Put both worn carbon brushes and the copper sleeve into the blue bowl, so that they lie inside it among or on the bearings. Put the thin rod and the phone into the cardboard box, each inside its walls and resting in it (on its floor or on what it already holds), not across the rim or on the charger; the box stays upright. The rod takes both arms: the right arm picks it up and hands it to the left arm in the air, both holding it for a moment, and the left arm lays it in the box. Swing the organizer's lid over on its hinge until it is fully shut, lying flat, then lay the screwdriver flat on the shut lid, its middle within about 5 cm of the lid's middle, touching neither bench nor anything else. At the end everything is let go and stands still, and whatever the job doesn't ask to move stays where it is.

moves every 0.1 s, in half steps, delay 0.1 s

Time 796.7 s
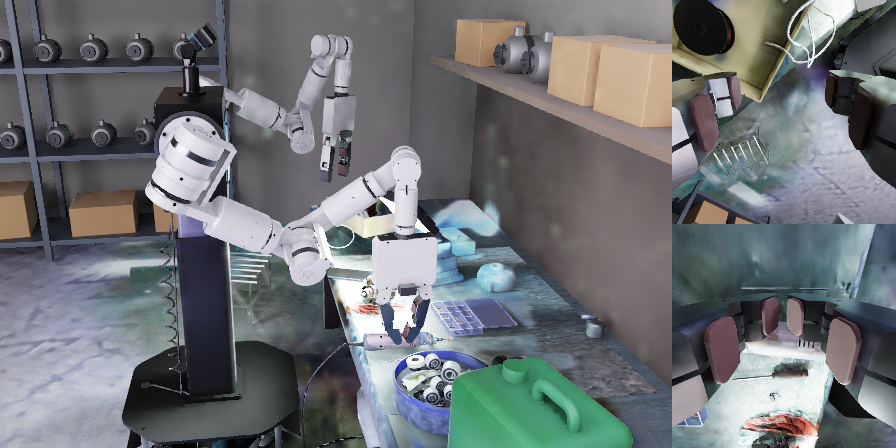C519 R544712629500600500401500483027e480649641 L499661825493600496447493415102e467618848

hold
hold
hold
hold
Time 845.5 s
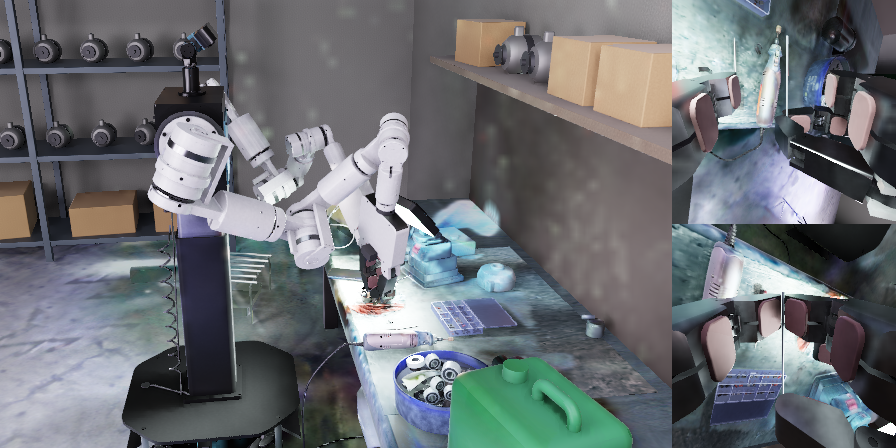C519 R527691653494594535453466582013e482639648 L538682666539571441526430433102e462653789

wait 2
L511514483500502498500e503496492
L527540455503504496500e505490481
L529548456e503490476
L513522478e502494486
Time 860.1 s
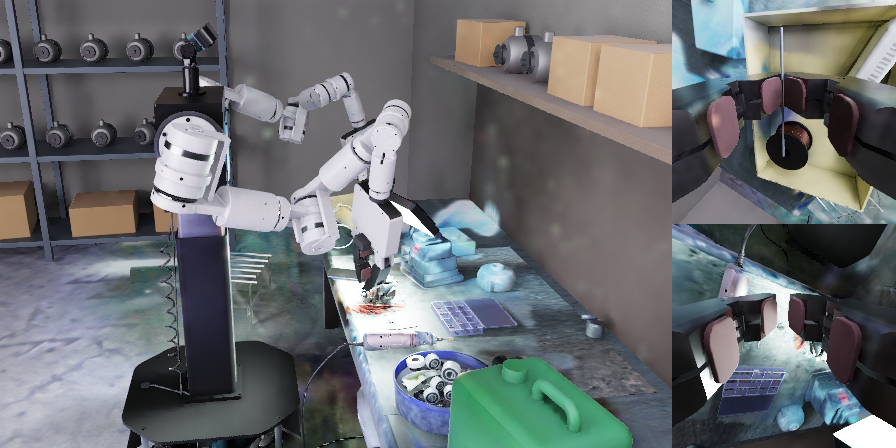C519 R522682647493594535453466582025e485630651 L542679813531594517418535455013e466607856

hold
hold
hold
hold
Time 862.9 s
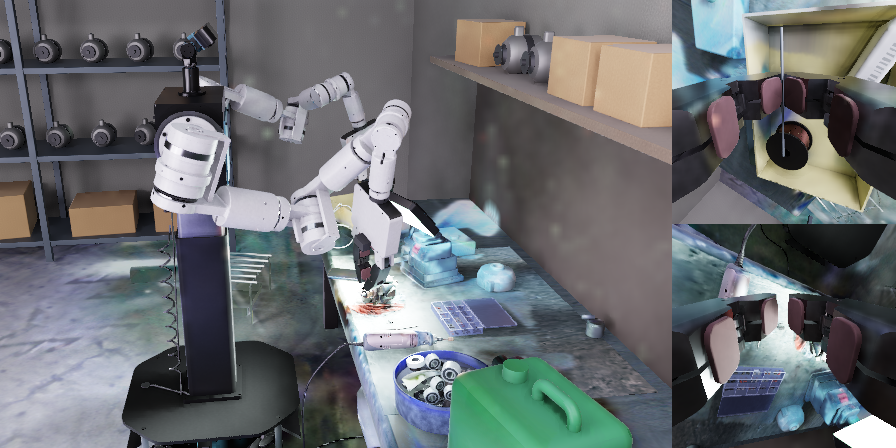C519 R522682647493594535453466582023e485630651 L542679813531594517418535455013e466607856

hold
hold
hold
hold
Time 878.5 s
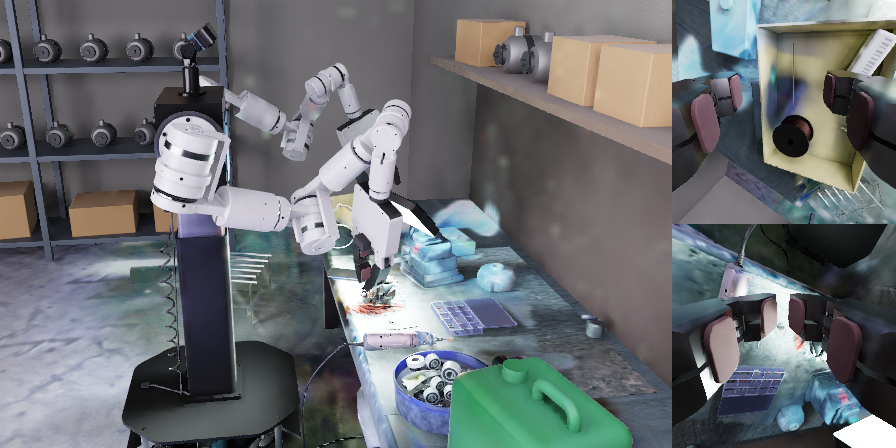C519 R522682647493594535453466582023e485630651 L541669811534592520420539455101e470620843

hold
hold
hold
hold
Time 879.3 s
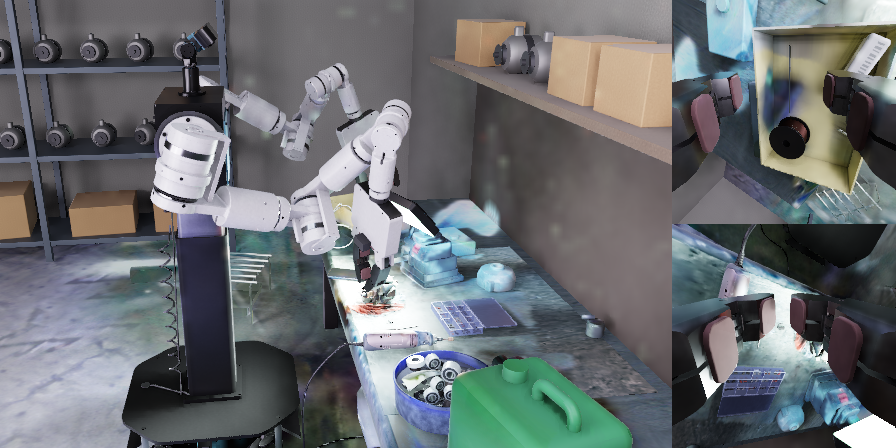C519 R522682647493594535453466582025e485630651 L539670804532593516418536455100e472617839

L432490330486506514500e539446439
L416490344489506517500e535444438
L417488375494504513500e528448444
L444492427497504508500e515466464
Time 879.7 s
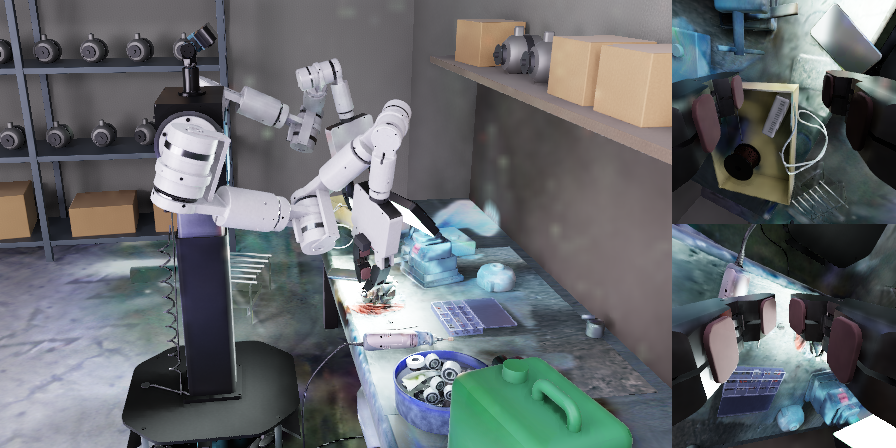C519 R522682647493594535453466582025e485630651 L522668771522597507414522454102e478608830

L478496472e506486487
L497498495
hold
hold
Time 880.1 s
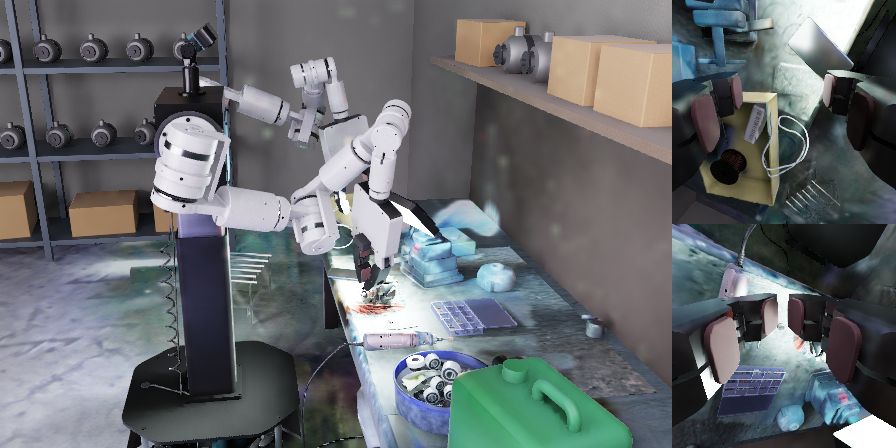C519 R522682647493594535453466582024e485630651 L520668768521598506413521455100e480605826

hold
hold
hold
hold
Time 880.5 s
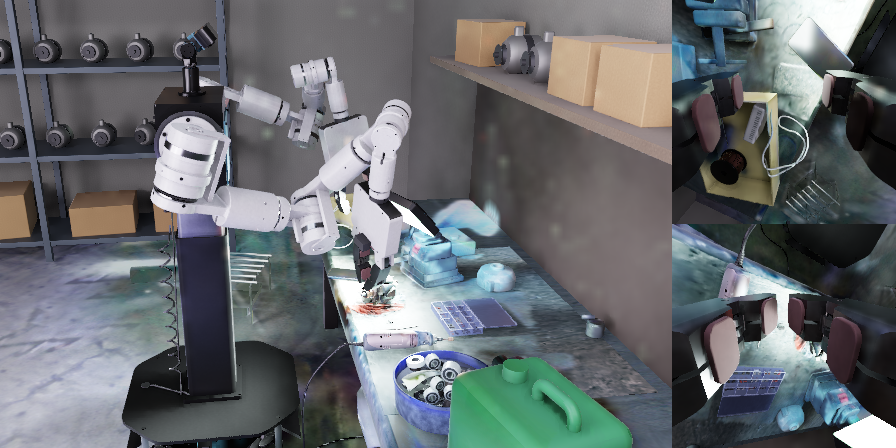C519 R522682647493594535453466582023e485630651 L520668768521598506413521455102e480606826

L501512496498492502500e501510494
L503546482493474505500e498540484
L503590466486454510500e492576473
L497626453484440514500e483604463
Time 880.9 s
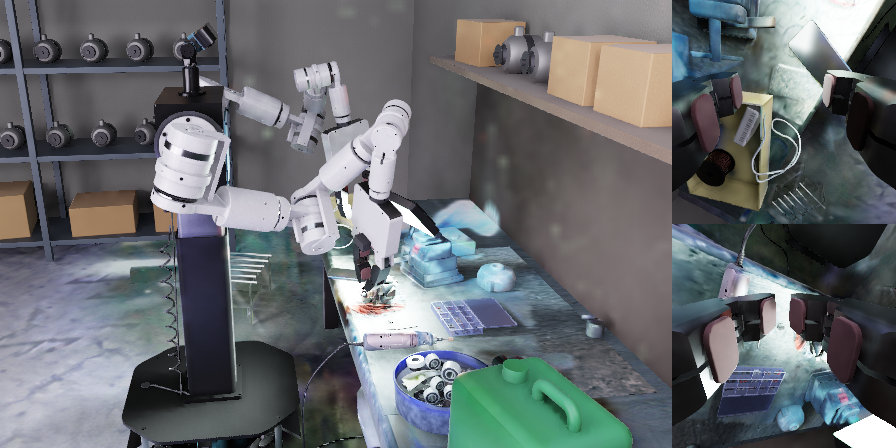C519 R522682647493594535453466582023e485630651 L521677765517598505423516438100e479614823

L487646454486432516500e472616457
L474656456487430518500e462618454
L465646463491436519500e458606457
L462620472496448516500e461584464
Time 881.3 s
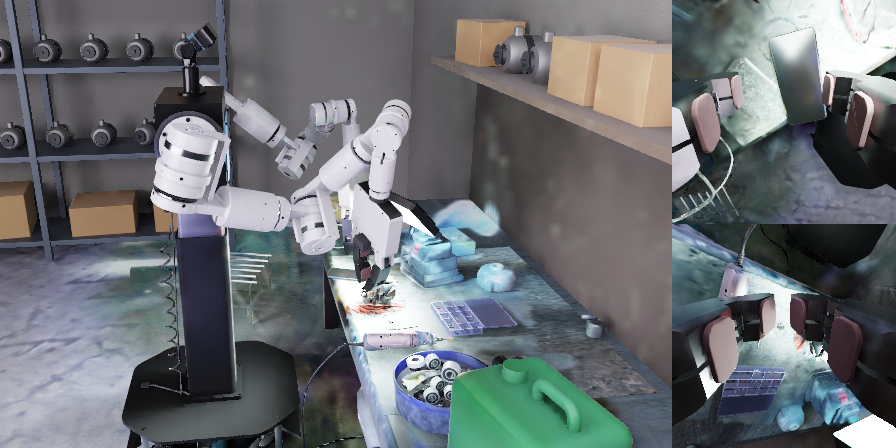C519 R522682647493594535453466582025e485630651 L517708756504600501464503407102e473634815

L472576482499470510500e473552478
L485530492499490504500e489520492
L496506497
hold
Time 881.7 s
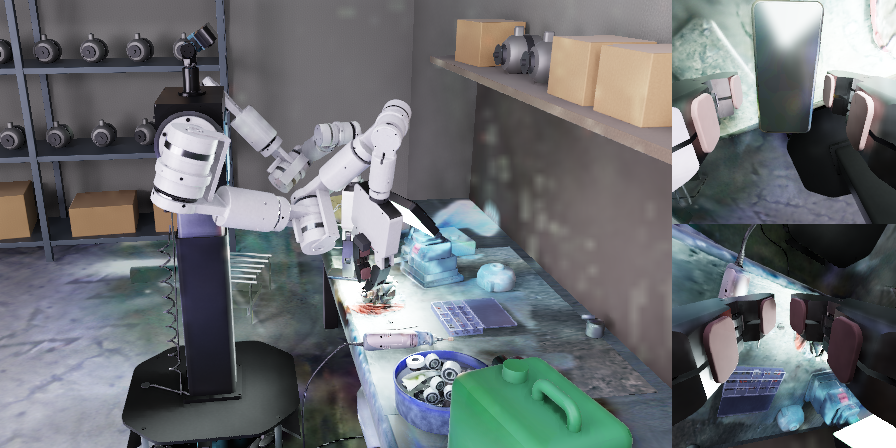C519 R522682647493594535453466582026e485630651 L514717754499600501477501403100e469643811

hold
hold
hold
hold
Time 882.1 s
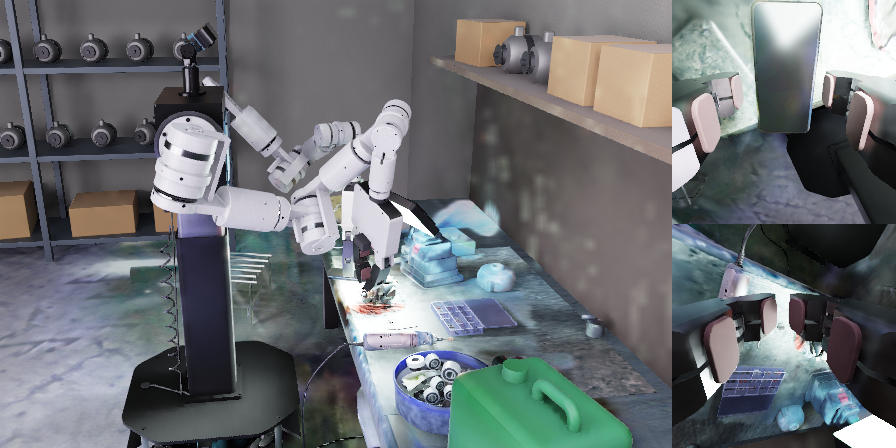C519 R522682647493594535453466582026e485630651 L514717754499600501477501403102e469643811

hold
hold
hold
hold
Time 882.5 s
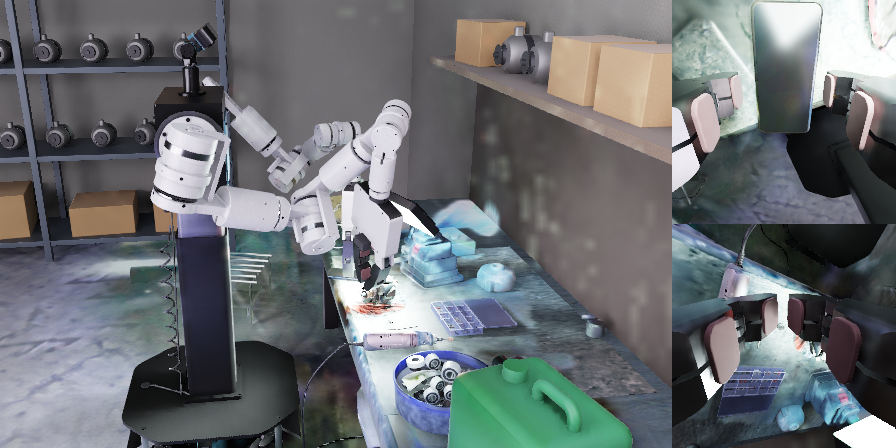C519 R522682647493594535453466582024e485630651 L514717754499600501477501403100e469643811

hold
hold
hold
hold
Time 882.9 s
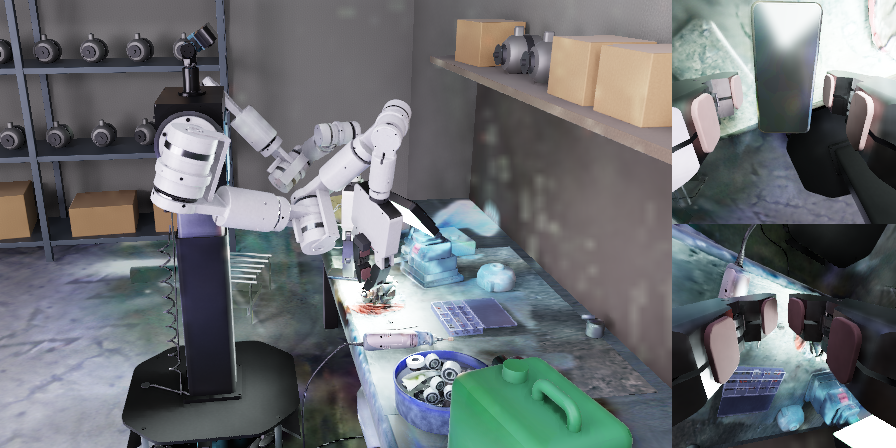C519 R522682647493594535453466582023e485630651 L514717754499600501477501403102e469643811

hold
hold
hold
hold
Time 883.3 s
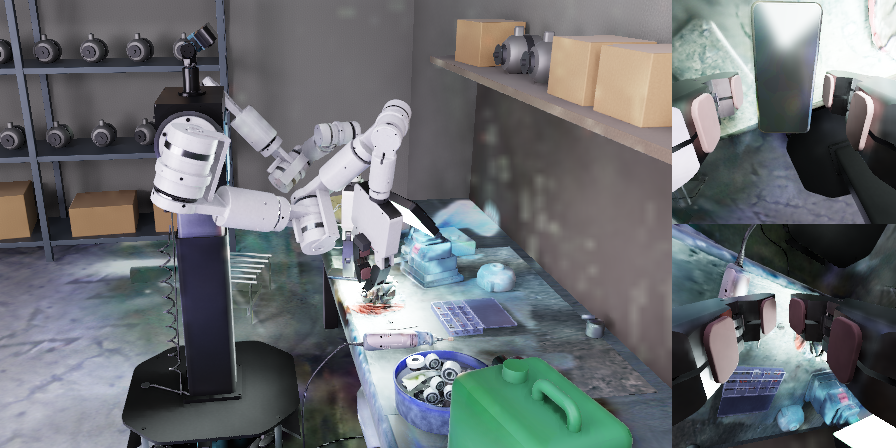C519 R522682647493594535453466582023e485630651 L514717754499600501477501403101e469643811

hold
hold
hold
hold
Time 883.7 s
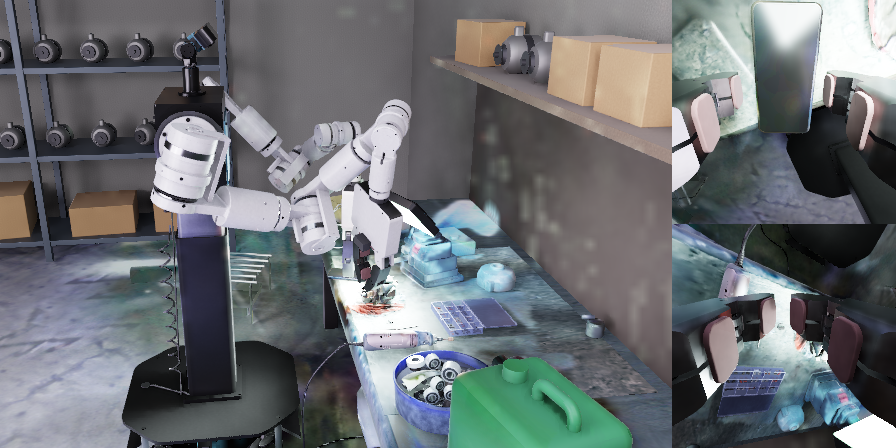C519 R522682647493594535453466582024e485630651 L514717754499600501477501403102e469643811

hold
hold
hold
hold
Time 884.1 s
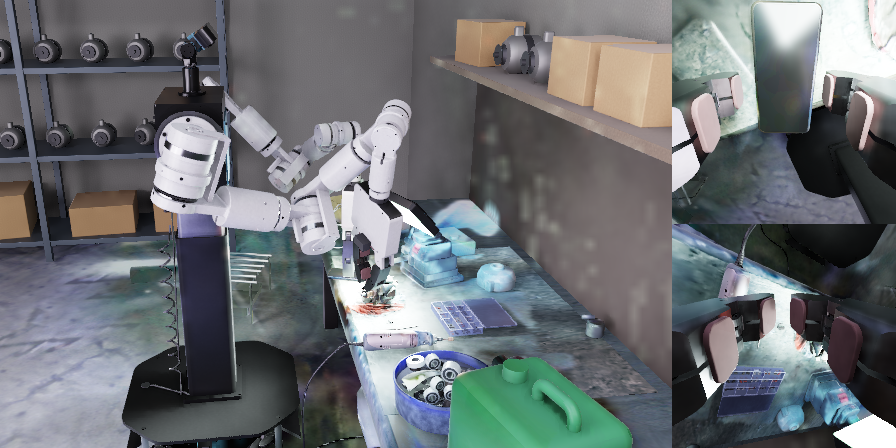C519 R522682647493594535453466582025e485630651 L514717754499600501477501403101e469643811

hold
hold
hold
hold
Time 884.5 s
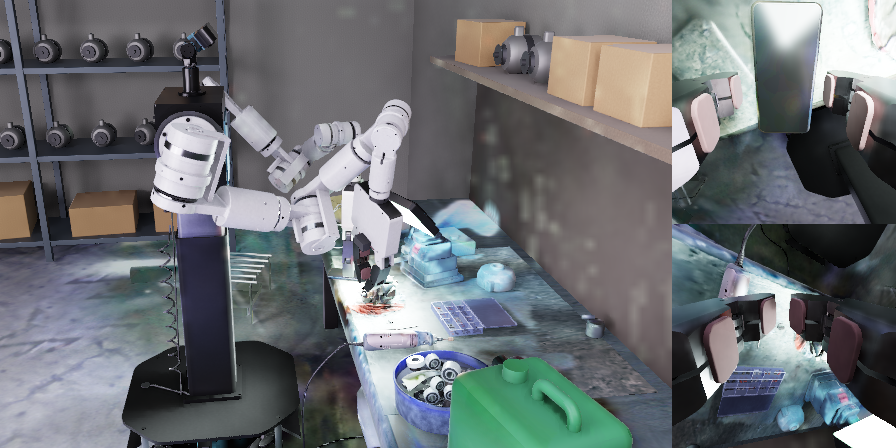C519 R522682647493594535453466582025e485630651 L514717754500600501477501403101e469643811

hold
hold
hold
hold
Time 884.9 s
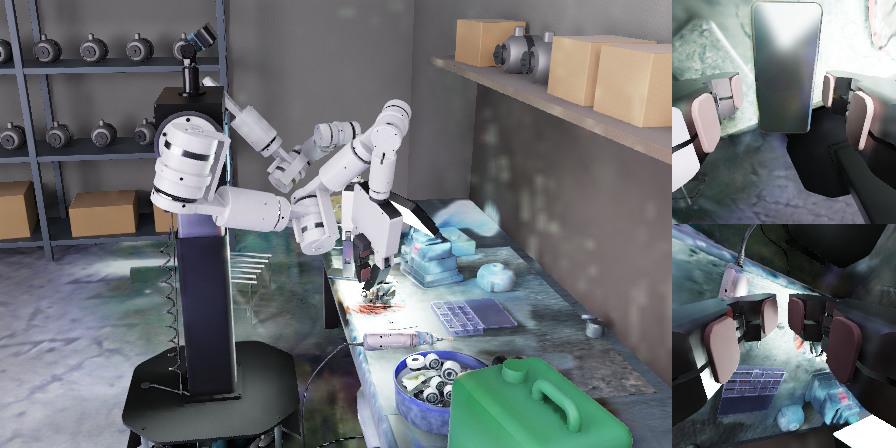C519 R522682647493594535453466582025e485630651 L514717754499600501477501403102e469643811

hold
hold
hold
hold
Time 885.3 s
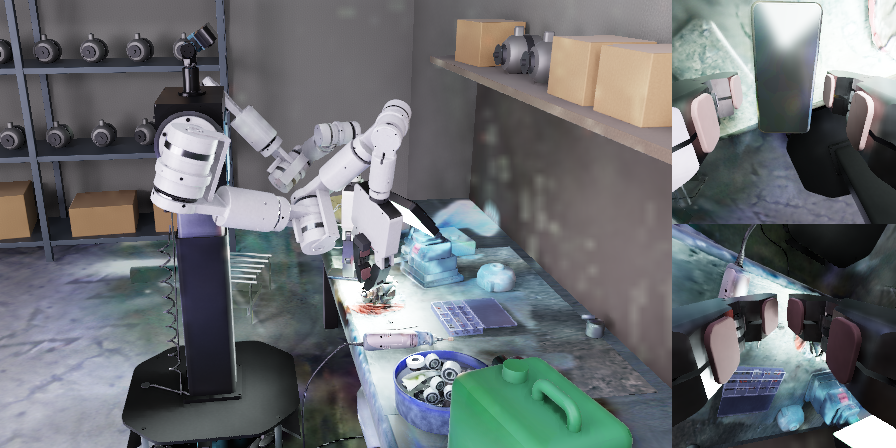C519 R522682647493594535453466582024e485630651 L514717754499600501477501403101e469643811

hold
hold
hold
hold
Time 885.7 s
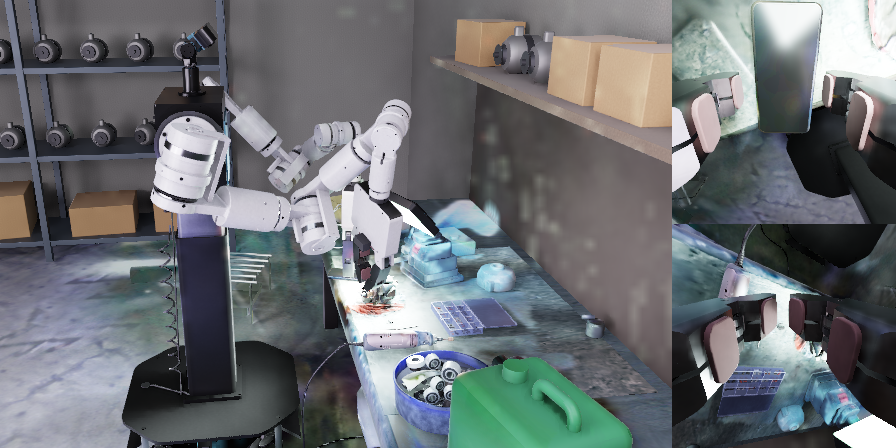C519 R522682647493594535453466582023e485630651 L514717754499600501477501403102e469643811

hold
hold
hold
hold
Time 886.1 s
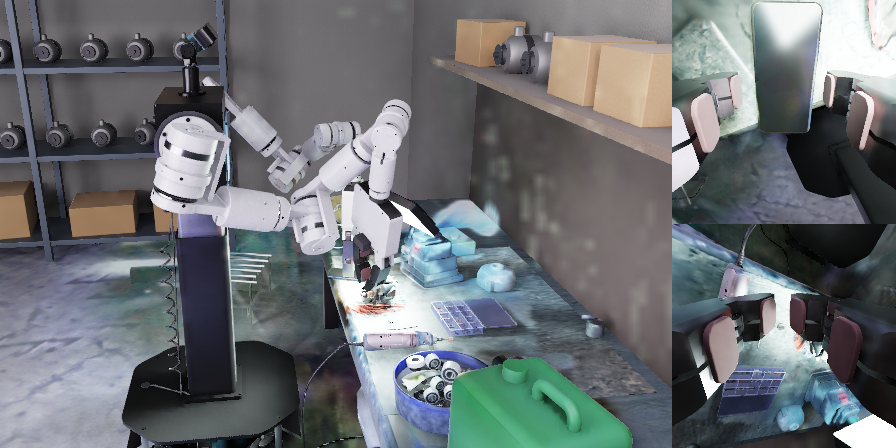C519 R522682647493594535453466582023e485630651 L514717754499600501477501403101e469643811

hold
hold
hold
hold
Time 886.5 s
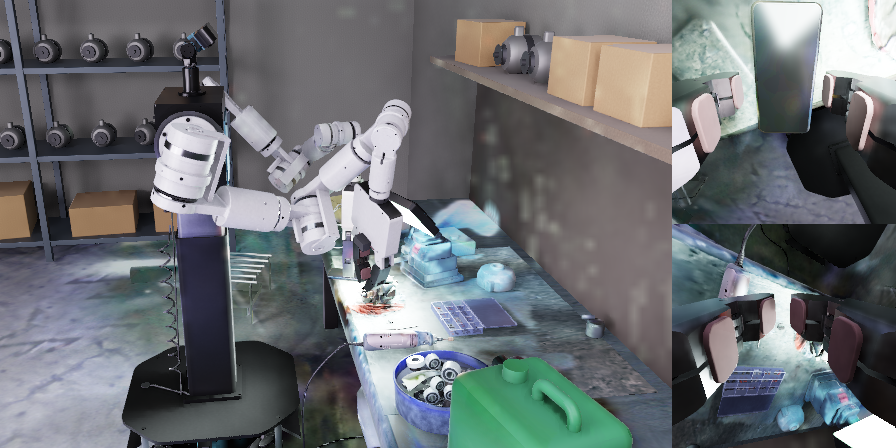C519 R522682647493594535453466582025e485630651 L514717754499600501477501403102e469643811

hold
hold
hold
hold
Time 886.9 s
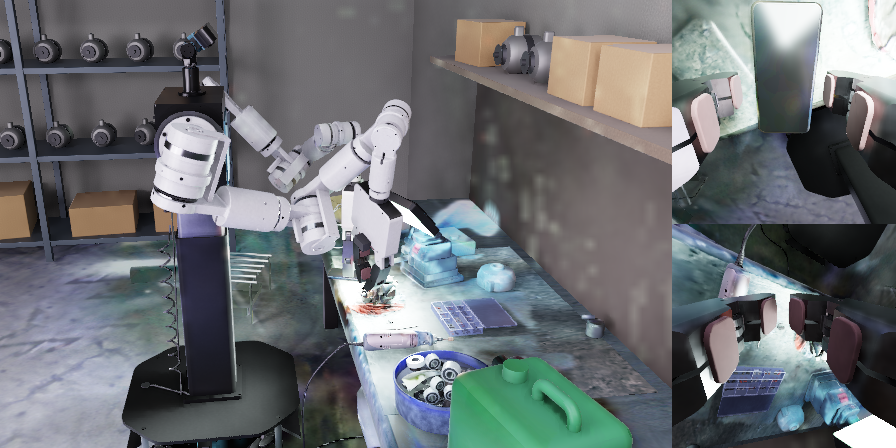C519 R522682647493594535453466582026e485630651 L514717754499600501477501403101e469643811

hold
hold
hold
hold
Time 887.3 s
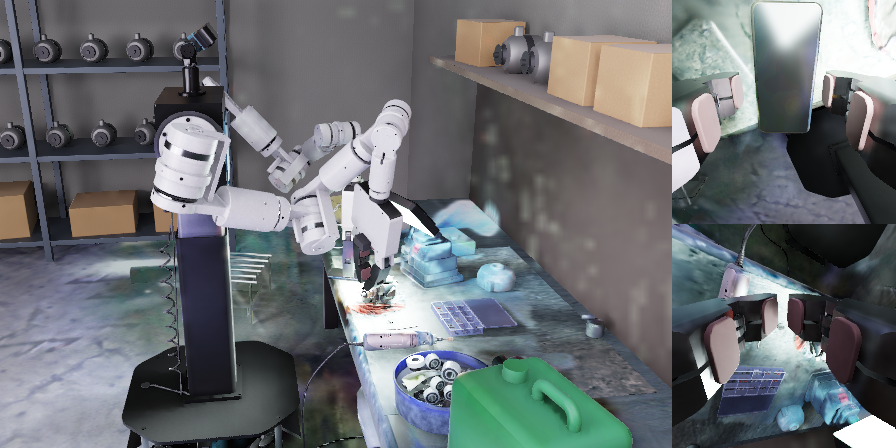C519 R522682647493594535453466582025e485630651 L514717754499600501477501403102e469643811

hold
hold
hold
hold
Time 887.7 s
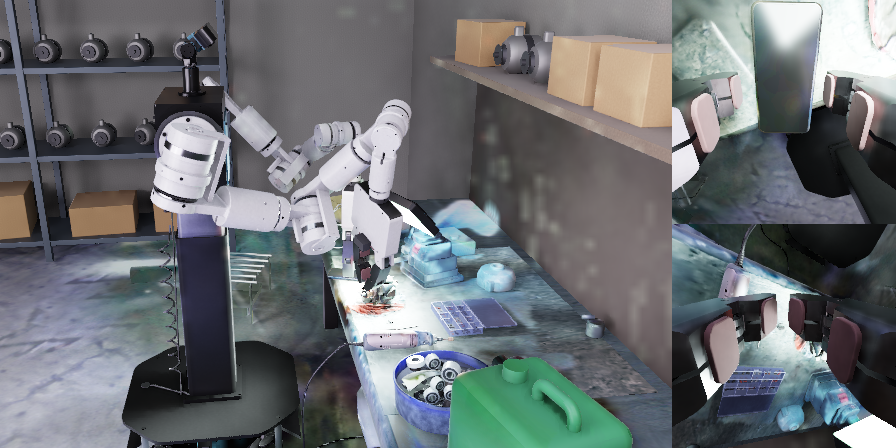C519 R522682647493594535453466582023e485630651 L514717754499600501477501403101e469643811

hold
hold
hold
hold
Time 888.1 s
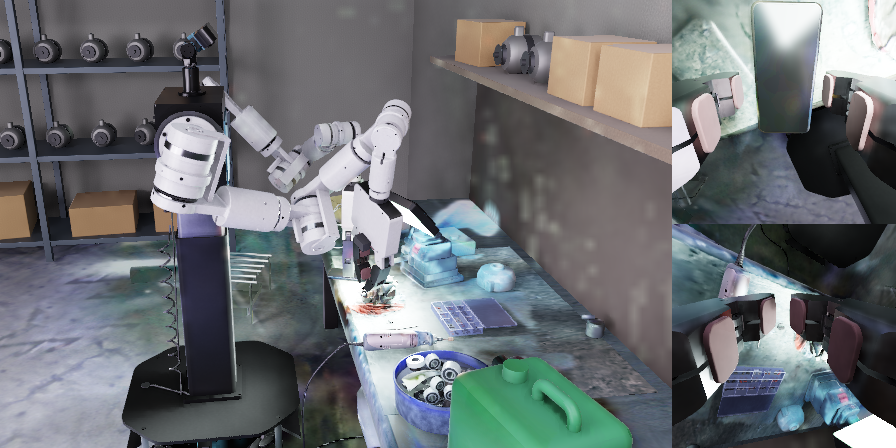C519 R522682647493594535453466582023e485630651 L514717754499600501477501403102e469643811

hold
hold
hold
hold
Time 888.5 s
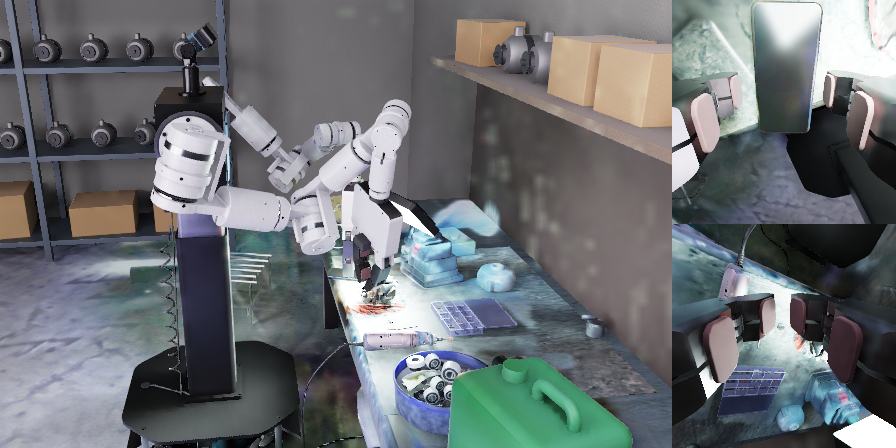C519 R522682647493594535453466582025e485630651 L514717754499600501477501403100e469643811

hold
hold
hold
hold
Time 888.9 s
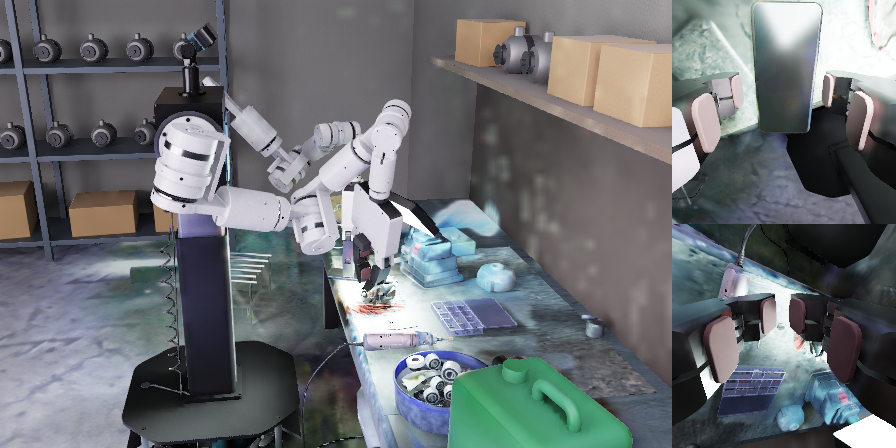C519 R522682647493594535453466582025e485630651 L514717754499600501477501403102e469643811

hold
hold
hold
hold
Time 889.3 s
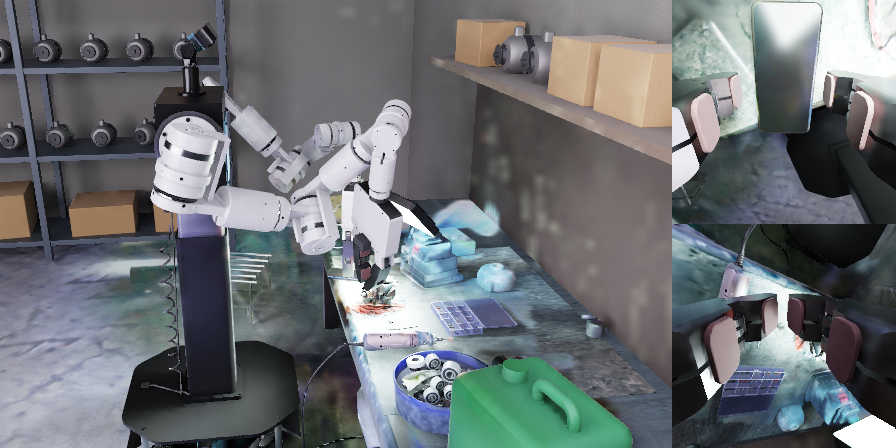C519 R522682647493594535453466582025e485630651 L514717754499600501477501403100e469643811

hold
hold
hold
hold
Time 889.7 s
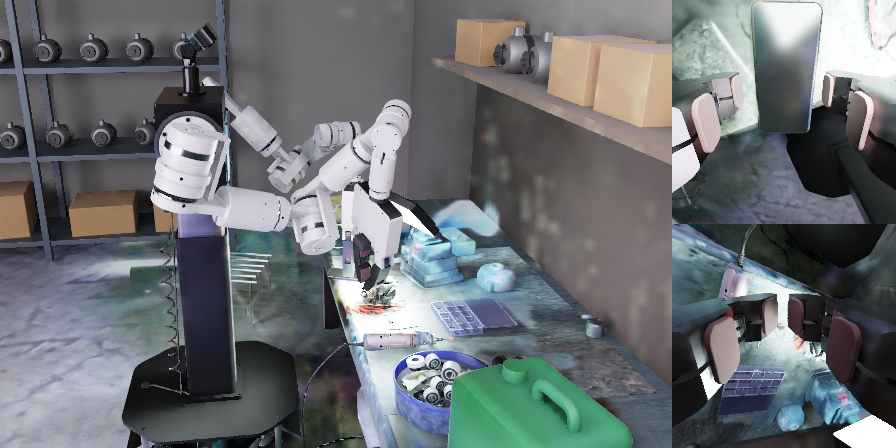C519 R522682647493594535453466582023e485630651 L514717754499600501477501403102e469643811

hold
hold
hold
hold
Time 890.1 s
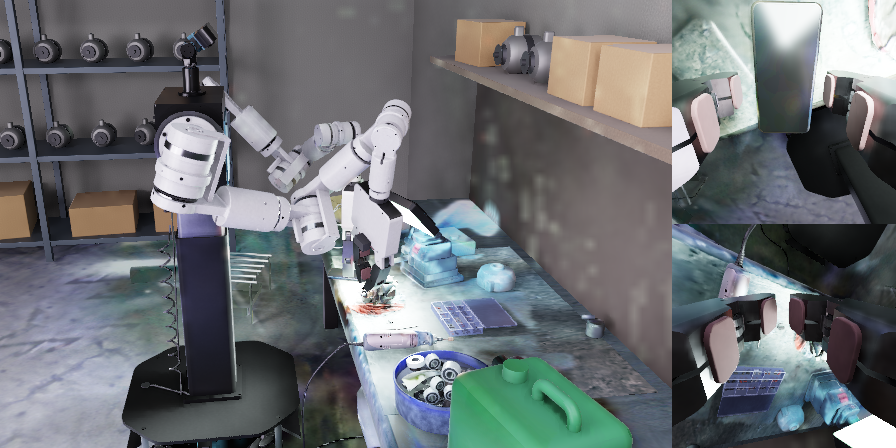C519 R522682647493594535453466582023e485630651 L514717754499600501477501403100e469643811

hold
hold
hold
hold
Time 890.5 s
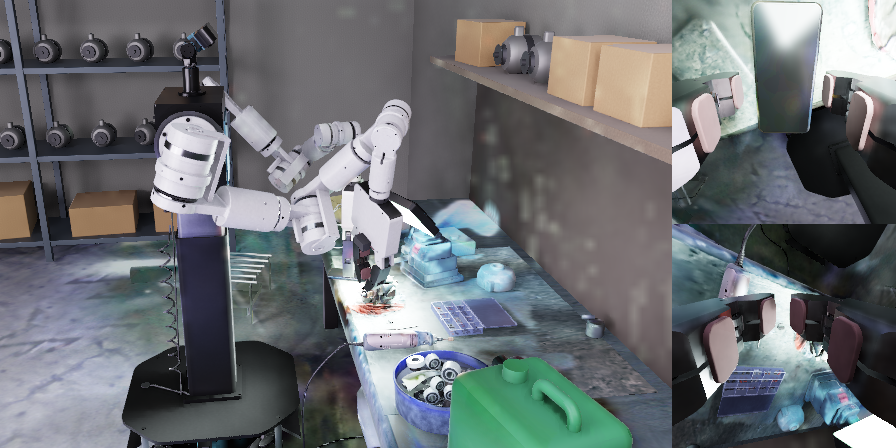C519 R522682647493594535453466582023e485630651 L514717754499600501477501403102e469643811

L500504500
L500506500
L498504500e488520482
L498504500e487522478
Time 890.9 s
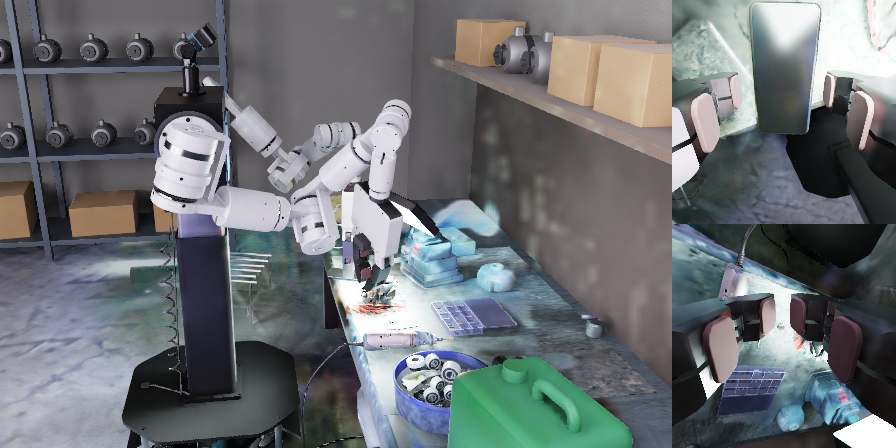C519 R522682647493594535453466582025e485630651 L514718754500600501477501403100e469644811

L497506493
L498506498
hold
L500502498500502500500
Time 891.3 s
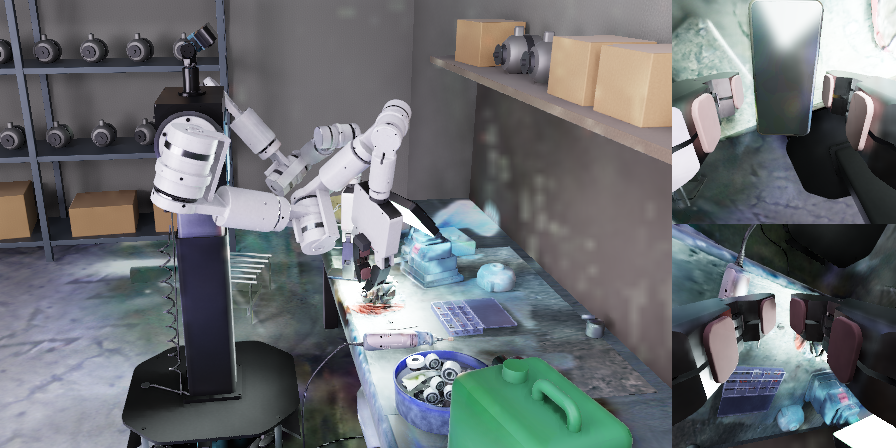C519 R522682647493594535453466582025e485630651 L514719754500600501477501403102e467646809

L500504498e492512487
L500506500e490514486
L496506497
L498504498
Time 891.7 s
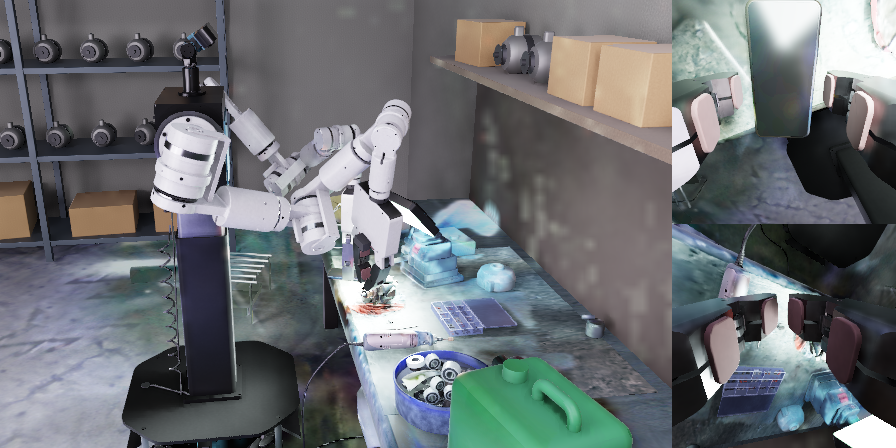C519 R522682647493594535453466582025e485630651 L514720753500600500476500403100e466648807

L498504498
L498504500
L500504500
L500504500500502500500
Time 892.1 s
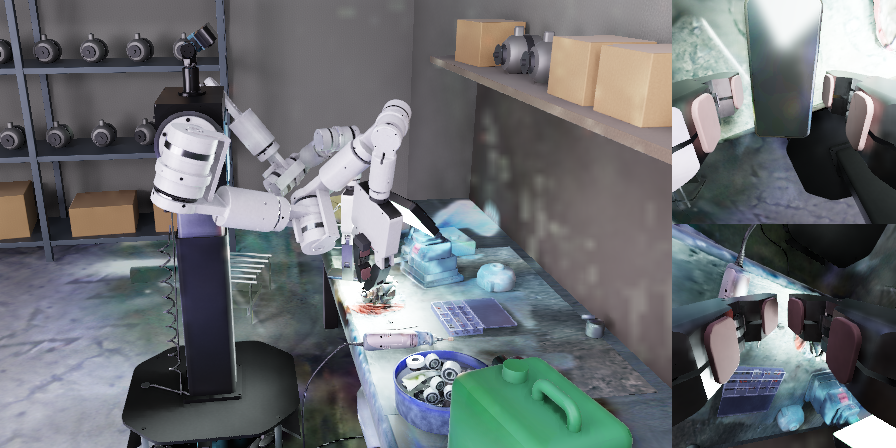C519 R522682647493594535453466582023e485630651 L514720753500600500476500403102e466649807

L498504500e493510491
L498506500e494510489
L499504496
L500502500
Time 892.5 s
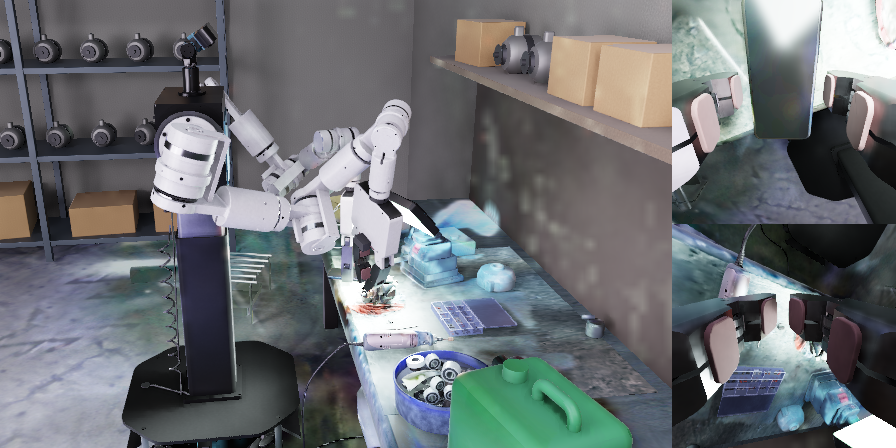C519 R522682647493594535453466582022e485630651 L513721753500600501475501403100e465650806

L500504500
hold
L500504500
hold
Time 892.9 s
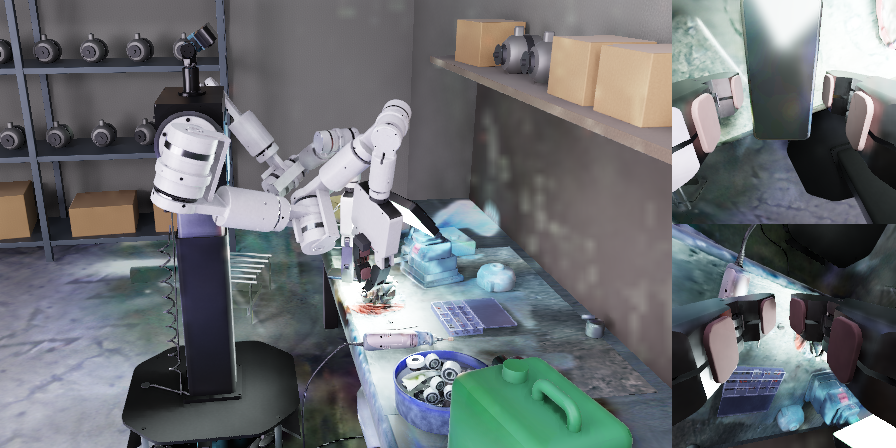C519 R522682647493594535453466582023e485630651 L513722753500600500475500403102e465650806

L500504500
hold
L500504500
hold
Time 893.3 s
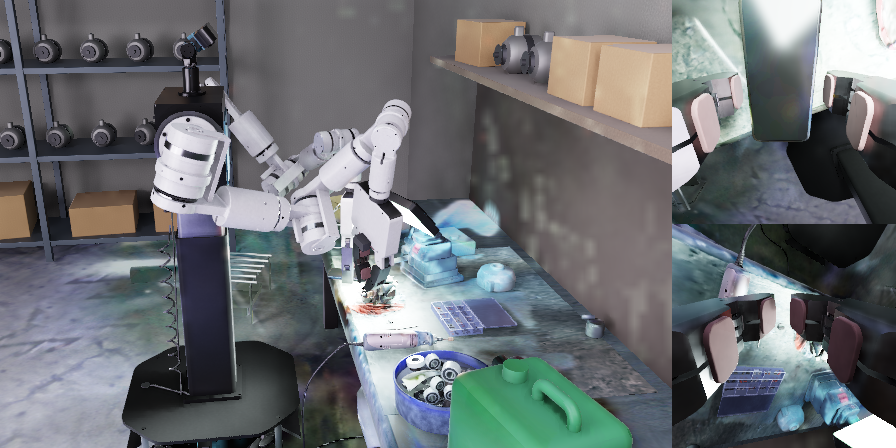C519 R522682647493594535453466582025e485630651 L514722753500600500475500403101e465650806

L500504500
L498504500e493508493
L496506499e493510491
L500500500
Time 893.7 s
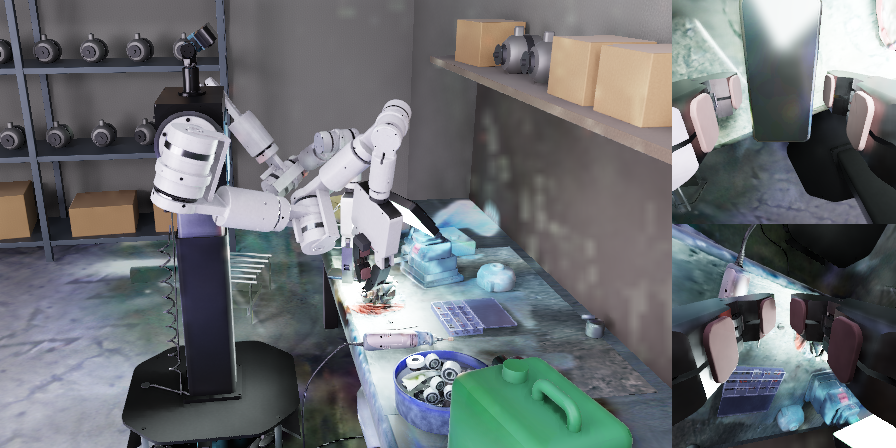C519 R522682647493594535453466582025e485630651 L514722753501600501475501403101e464650806

L500500500
L497508493
hold
hold
